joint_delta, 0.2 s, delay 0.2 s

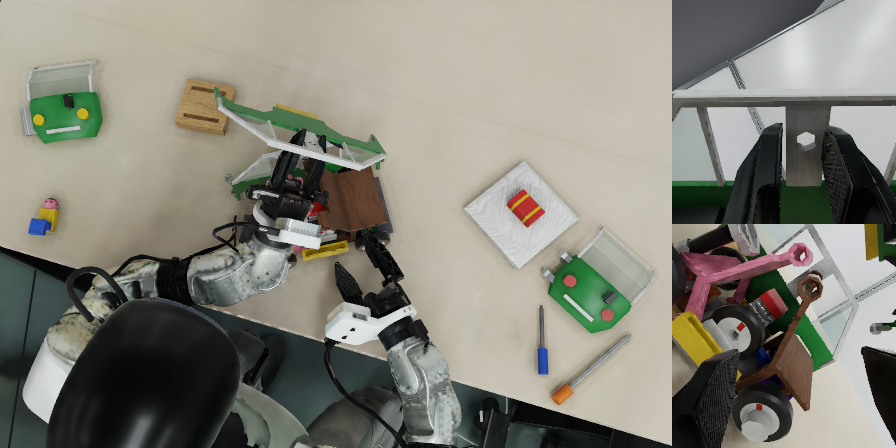R joints 2 -36 9 -16 -19 -26 20, 267 -70 99, 65 75 -9, 49 -33 81, 69. L joints -39 21 -50 -13 19 19 53, 333 9 256, 75 -11 66, 25 -86 -44, 20. Camera 55 -128 928, 28 11 -95, 36 -93 0

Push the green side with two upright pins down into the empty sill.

R454467468492581532547499 L500499500500501500500480
